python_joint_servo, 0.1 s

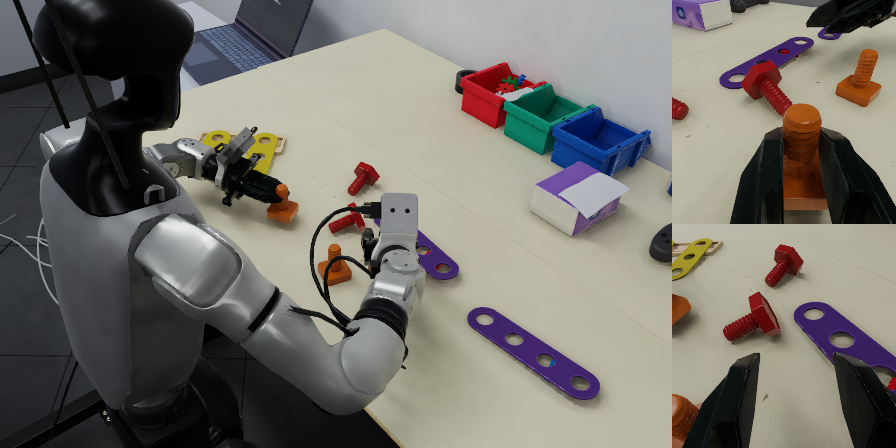R joints -35 -45 36 3 50 15 22, 349 -41 68, 53 79 -31, 81 -58 -10, 42. L joints -13 49 -13 17 -42 -10 -59, 292 152 57, 48 -86 -18, -87 -49 2, 19. Camera -188 -595 708, 49 61 -63, 78 -63 0
right.servo_j([-0.619, -0.785, 0.635, 0.050, 0.871, 0.259, 0.389])
right.gripper.move(0.042)
left.servo_j([-0.223, 0.851, -0.219, 0.291, -0.725, -0.171, -1.026])
left.gripper.move(0.019)

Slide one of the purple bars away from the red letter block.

right.servo_j([-0.660, -0.746, 0.602, -0.030, 0.963, 0.470, 0.113])
left.servo_j([-0.228, 0.850, -0.217, 0.293, -0.727, -0.174, -1.028])
left.gripper.move(0.000)
